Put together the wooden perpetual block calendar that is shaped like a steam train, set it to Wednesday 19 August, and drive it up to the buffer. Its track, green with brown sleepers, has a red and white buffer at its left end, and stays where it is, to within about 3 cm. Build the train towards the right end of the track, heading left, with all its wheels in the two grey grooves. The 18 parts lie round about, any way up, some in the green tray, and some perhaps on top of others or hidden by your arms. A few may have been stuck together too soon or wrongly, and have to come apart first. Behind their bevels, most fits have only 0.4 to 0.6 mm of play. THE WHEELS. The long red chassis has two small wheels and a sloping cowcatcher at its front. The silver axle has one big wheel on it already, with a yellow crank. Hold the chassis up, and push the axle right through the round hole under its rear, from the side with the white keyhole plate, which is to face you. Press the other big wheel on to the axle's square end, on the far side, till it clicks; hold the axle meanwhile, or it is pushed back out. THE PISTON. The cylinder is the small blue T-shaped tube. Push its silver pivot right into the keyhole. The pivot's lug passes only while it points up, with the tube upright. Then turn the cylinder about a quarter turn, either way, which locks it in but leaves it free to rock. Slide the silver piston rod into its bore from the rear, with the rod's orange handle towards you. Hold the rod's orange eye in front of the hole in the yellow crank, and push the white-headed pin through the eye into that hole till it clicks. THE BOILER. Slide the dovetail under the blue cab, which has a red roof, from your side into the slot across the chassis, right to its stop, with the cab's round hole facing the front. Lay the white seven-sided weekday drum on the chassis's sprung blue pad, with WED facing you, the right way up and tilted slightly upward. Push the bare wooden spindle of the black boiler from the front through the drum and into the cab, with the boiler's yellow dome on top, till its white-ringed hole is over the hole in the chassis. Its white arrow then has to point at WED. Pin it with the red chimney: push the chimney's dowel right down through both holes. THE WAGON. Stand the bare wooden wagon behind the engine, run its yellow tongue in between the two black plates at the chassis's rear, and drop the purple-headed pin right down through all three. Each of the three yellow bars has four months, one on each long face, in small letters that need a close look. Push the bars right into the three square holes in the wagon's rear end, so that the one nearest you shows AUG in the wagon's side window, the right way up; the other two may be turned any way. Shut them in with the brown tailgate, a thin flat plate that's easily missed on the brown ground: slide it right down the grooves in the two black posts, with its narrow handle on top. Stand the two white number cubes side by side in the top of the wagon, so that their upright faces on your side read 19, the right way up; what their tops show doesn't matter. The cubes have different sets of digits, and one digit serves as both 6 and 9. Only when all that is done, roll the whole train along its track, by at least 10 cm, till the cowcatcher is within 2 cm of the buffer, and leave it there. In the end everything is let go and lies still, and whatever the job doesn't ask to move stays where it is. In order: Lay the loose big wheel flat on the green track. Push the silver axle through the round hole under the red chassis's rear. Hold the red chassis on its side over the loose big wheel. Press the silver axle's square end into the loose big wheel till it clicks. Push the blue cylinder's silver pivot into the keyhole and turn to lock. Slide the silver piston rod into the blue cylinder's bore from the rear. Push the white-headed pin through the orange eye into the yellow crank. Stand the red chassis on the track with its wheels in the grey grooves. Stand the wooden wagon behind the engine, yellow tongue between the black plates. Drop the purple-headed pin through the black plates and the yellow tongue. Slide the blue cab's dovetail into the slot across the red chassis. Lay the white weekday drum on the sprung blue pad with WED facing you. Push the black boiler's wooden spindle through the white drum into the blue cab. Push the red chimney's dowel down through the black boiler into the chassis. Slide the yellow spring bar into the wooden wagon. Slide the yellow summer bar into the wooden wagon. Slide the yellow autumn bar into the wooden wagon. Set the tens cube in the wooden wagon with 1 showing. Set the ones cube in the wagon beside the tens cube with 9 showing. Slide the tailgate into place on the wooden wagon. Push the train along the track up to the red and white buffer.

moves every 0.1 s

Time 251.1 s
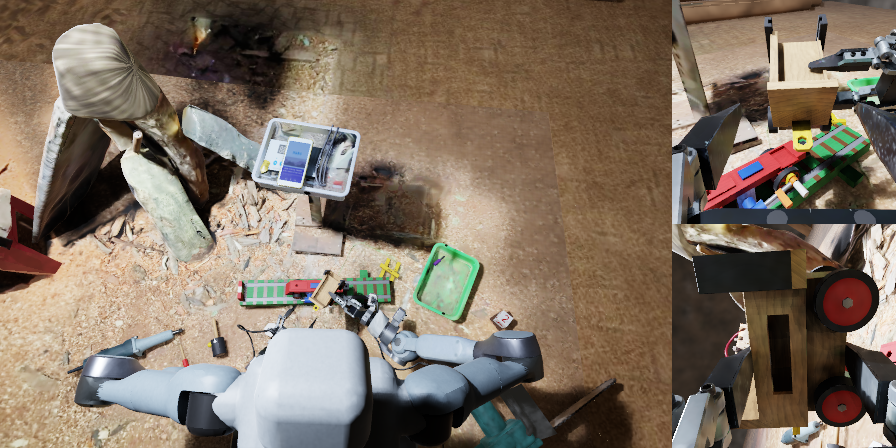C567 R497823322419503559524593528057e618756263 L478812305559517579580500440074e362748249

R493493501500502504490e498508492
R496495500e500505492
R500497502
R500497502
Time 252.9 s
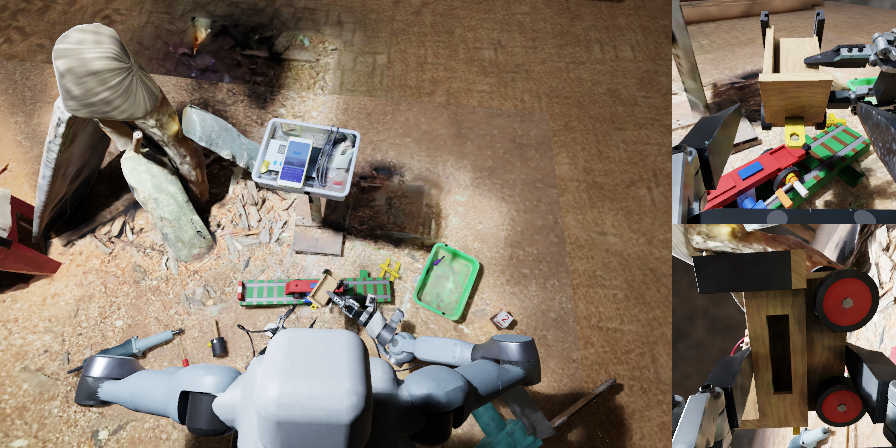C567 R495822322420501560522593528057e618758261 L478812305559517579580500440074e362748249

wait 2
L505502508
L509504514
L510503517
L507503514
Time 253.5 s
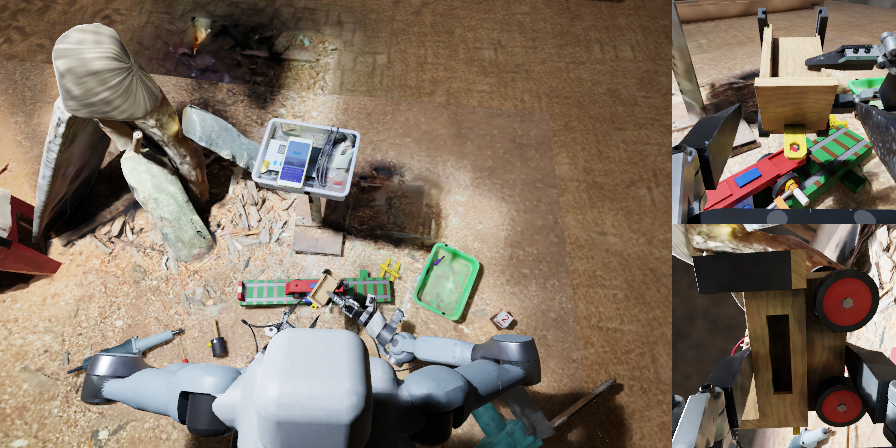C567 R495822322420501560522593528057e618758261 L481813309559517579580500440074e364751250

L506502511
L505502509
L505502508
L504501507
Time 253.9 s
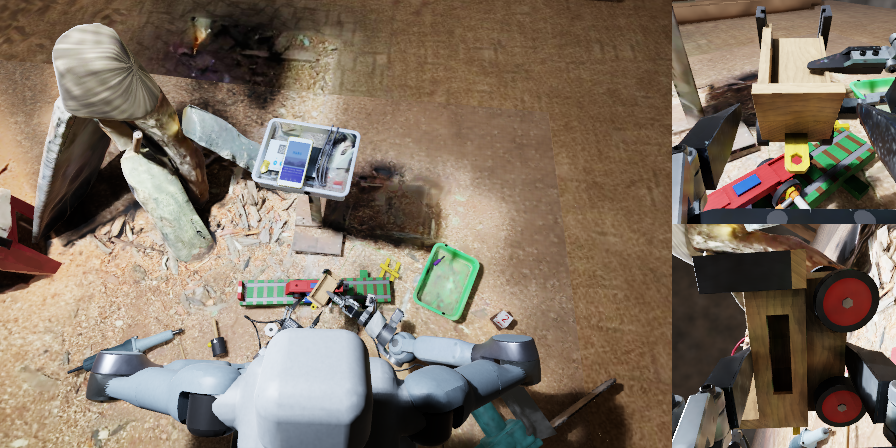C567 R495822322420500560522593528057e618758261 L483814312559517579580500440074e365753251

L504501507
L504501507
L503501506e503506497
L501501504e502504496
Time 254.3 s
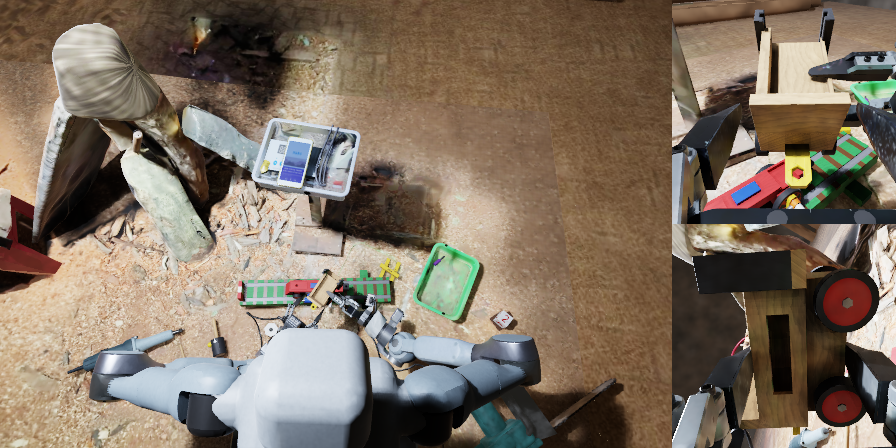C567 R495822322420500560522593528057e618758261 L485814314559516579580500440074e365754251

L500502501
L500502500500500499460
L500501500500500499460
L500501500500500500460
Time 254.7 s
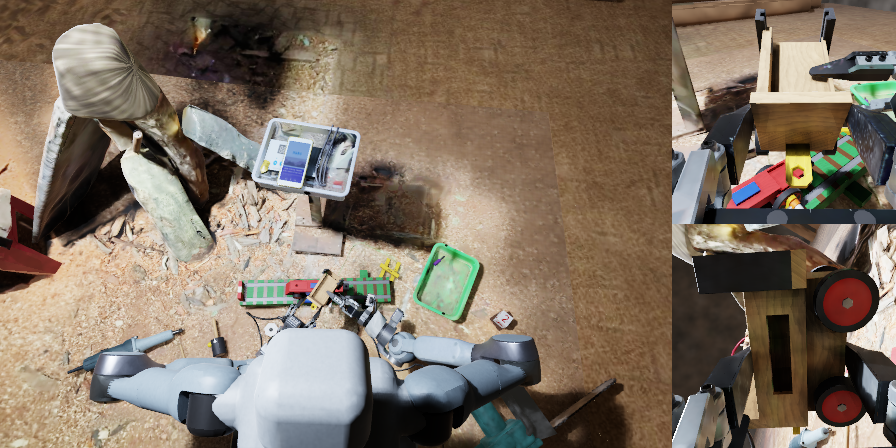C567 R495822322420500560522593528057e617758261 L485814314559516579580500440056e366755251

L500501500500499500460
L500501500500499500460
L500501500500500500460
hold
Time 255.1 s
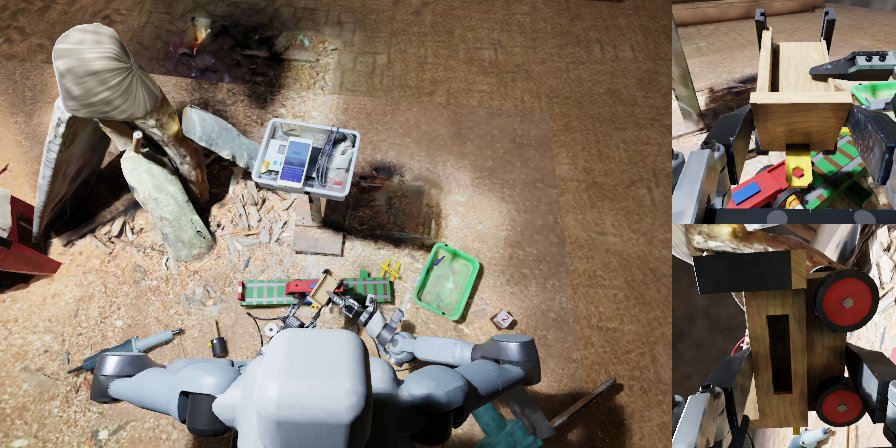C567 R495822322420500560522593529057e617758261 L485814314559516579580500440056e366755251

hold
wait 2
R500500500500500500514
R500500500500500500514
R500500500500500500512
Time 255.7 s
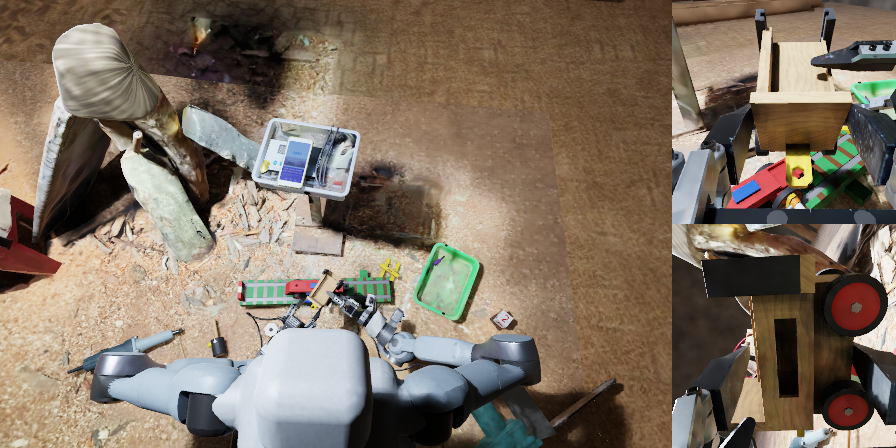C567 R495821322420500560522593529066e617758261 L484814314559516579580500440056e366755251

hold
hold
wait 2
R506501496
R510501492
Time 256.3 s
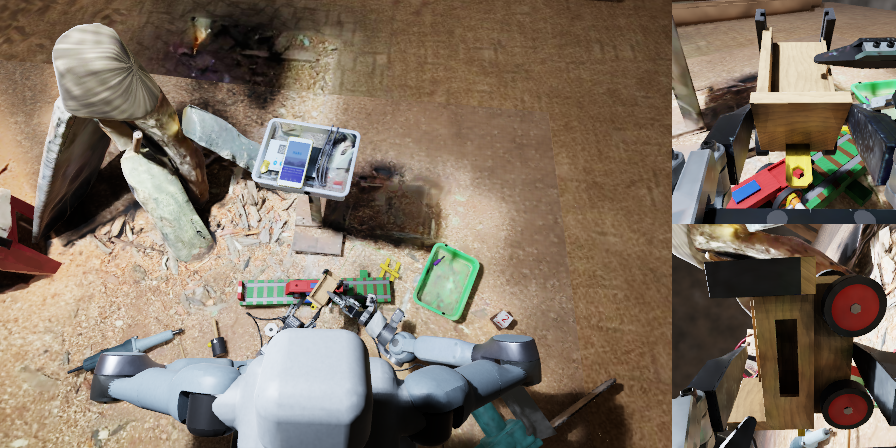C567 R496821321420500560522593529069e618758260 L484814314559516579580500440056e366755251

R510501492
R507501492
R507500493
R508501493e505497488
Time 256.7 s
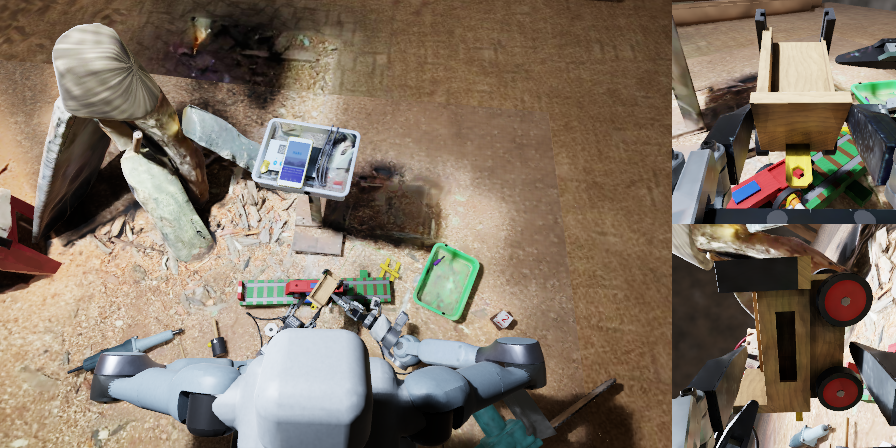C567 R499821319420500560522593529069e620756258 L484814314559516579580500440056e366755251

R507501494e505498487
R507501496
R507500496
R507500495
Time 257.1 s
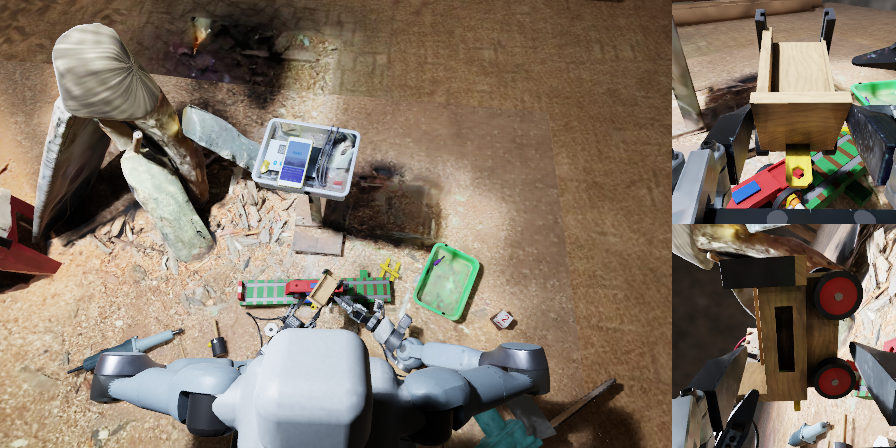C567 R502821317420500560522593529069e621756255 L484814314559516579580500440056e366755251

R504500497
R501500498
hold
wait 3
R514501493500499498506 L506502504499506505490
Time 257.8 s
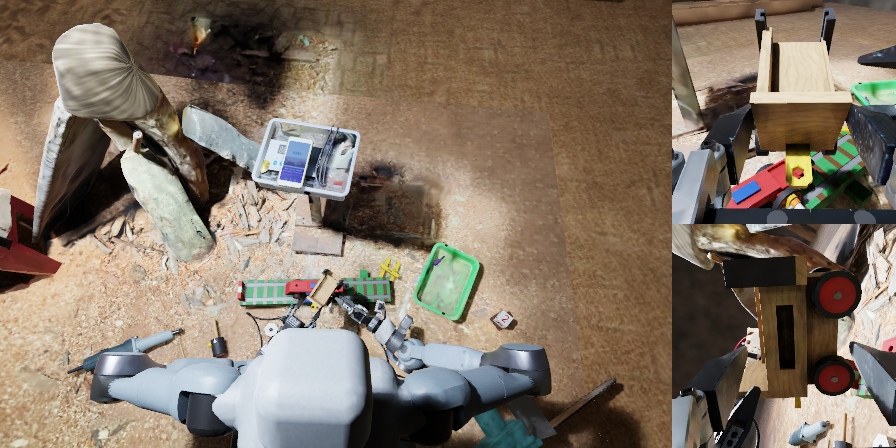C567 R503821316420500560522593529070e622754254 L485815314560517578579500439056e365754251

R528500487502497497506 L512505507498513509490
R537501490504495495500 L511502510498514509490
R537502497506493493500 L509500510499512508490
R536501502507493492500 L509499509499510507490
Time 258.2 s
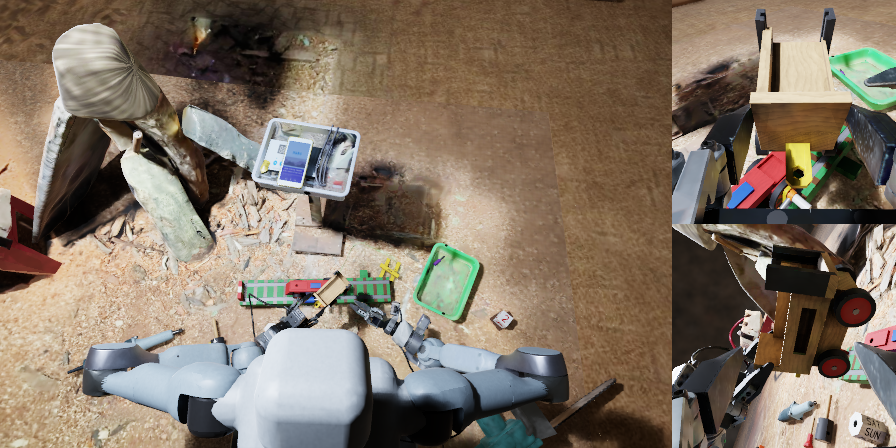C567 R516821312415503553526589537074e627745251 L490817316571528565566507425056e363748255

R537501503509492491500e510479490 L510501510499511508490
R537500502510490490500e509479490 L512502510498514509490
R528500506507494493500 L507500510499509506490
R523499506507494492500 L508499511500509506490
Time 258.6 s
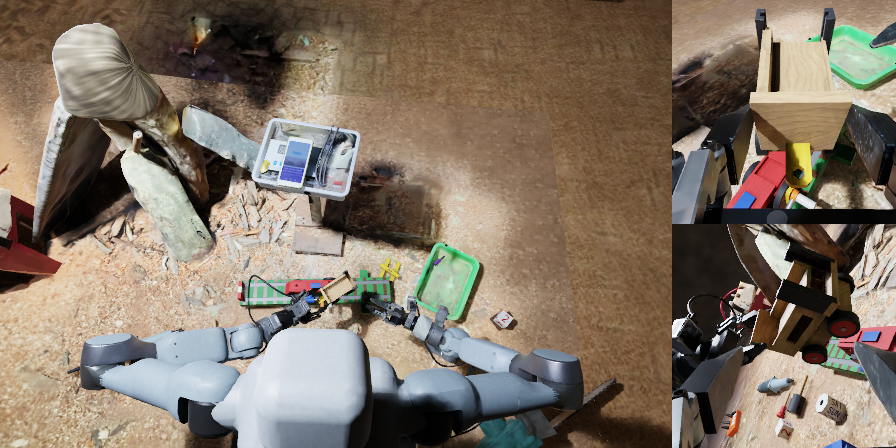C567 R528821312410508543531581550074e630738248 L495818319577537552552512415056e363745260

R523499502509490490500 L512504508498514509490
R527499507511489489500 L513502514498515510490
R523498508512489489500 L512501516499515510490
R517498508512489489500 L507500511500508506490
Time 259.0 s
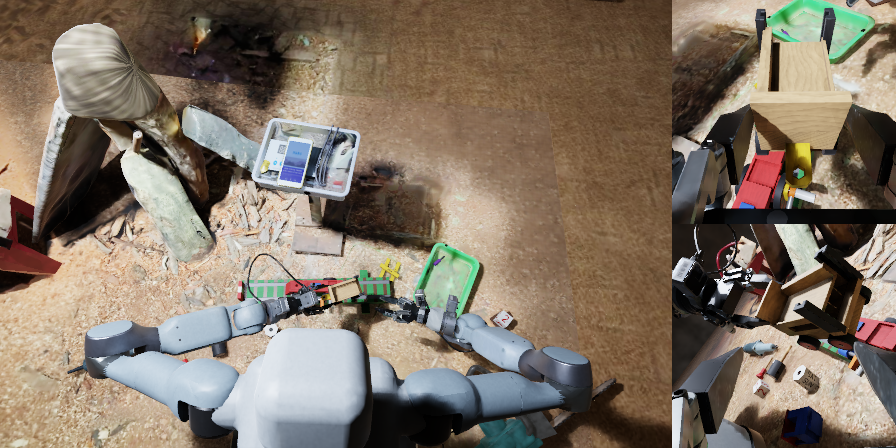C567 R537821312406517529532568566074e631733248 L500820322580549535531515406056e364745266

R515498508511489489500 L501498509e502504501
R510497508511489489500 L499501502
R508496509511489489500
R506496509511489490500
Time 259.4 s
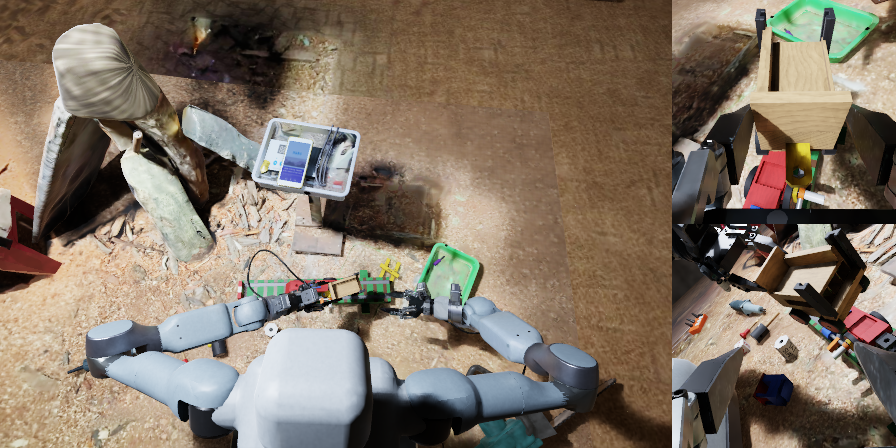C567 R541821313406530516530552580074e632729249 L500819323579550535531515406056e364745266

R504496509512489490500
R503496508512489489500
R502495509511489489500
R500495509511489490500
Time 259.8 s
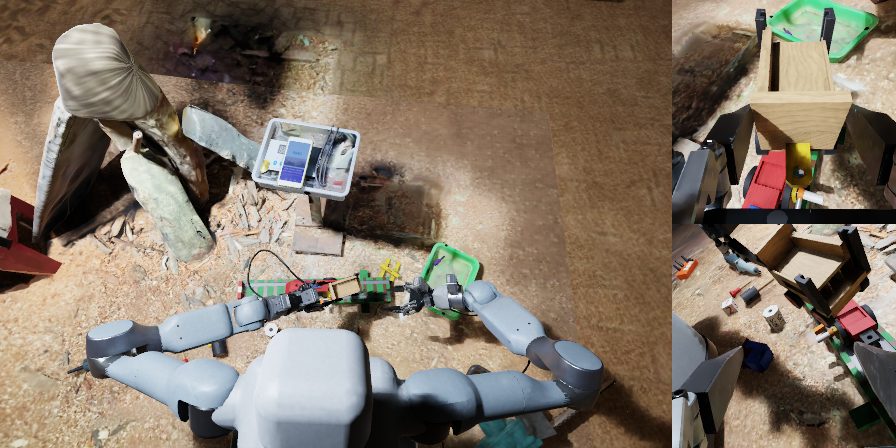C567 R542821315410543505522535591074e632727250 L500819323579550535531515406056e365746266

R499496509512489490500
R497496508512488490500
R496495508511488490500
R492495508511488490500
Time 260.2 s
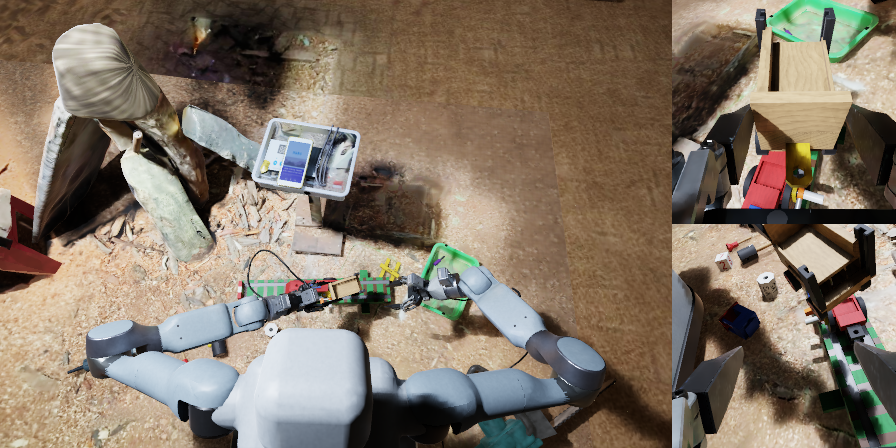C567 R542821317418557498510517598074e632726252 L500819323579550535531515406056e365746266

R489495508511488490500
R484494508511488490500
R482494509512488490500e497506509
R475494509512488491500e495509513
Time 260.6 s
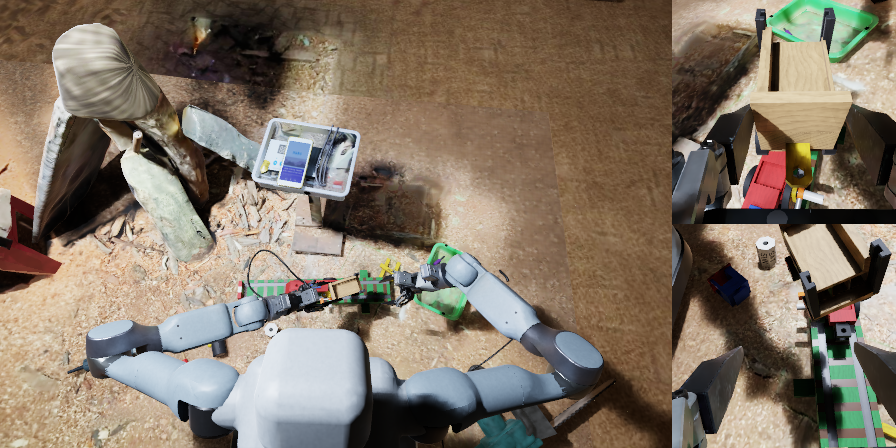C567 R538821321429570495494502600074e631727256 L500819323579550535531515406056e365746266

R471495508511488491500
R465496507510488491500
R464494508510489492500
R472495506507492495500
